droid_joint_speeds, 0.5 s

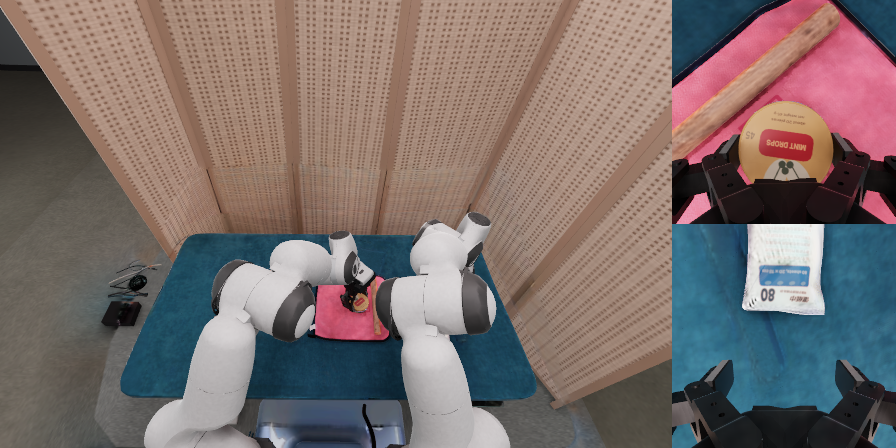R joints 34 35 -54 -113 37 129 108, 578 -419 122, 0 1 -100, 23 97 1, 85. L joints -23 35 -6 -108 -24 136 74, 511 -91 33, -22 -27 -94, -78 62 1, 72. Camera -78 1 1098, 68 1 -73, 4 -100 2

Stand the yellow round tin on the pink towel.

[0.00, 0.00, 0.00, 0.00, 0.00, 0.00, 0.00, 0.00, 0.00, 0.04, 0.00, 0.01, 0.00, 0.03, 0.00, 0.00]
